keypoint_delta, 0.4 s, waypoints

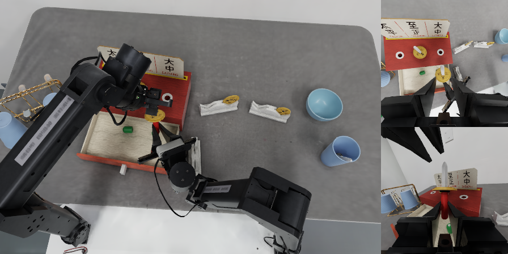R -79 723 297, -44 3 90, 89 20 42, 16. L -94 613 318, 23 91 35, 96 -15 -26, 35. Camera 876, 2 92 38, 100 -2 0

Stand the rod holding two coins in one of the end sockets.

R501500500515502507487495494 L508535521505500495496503495
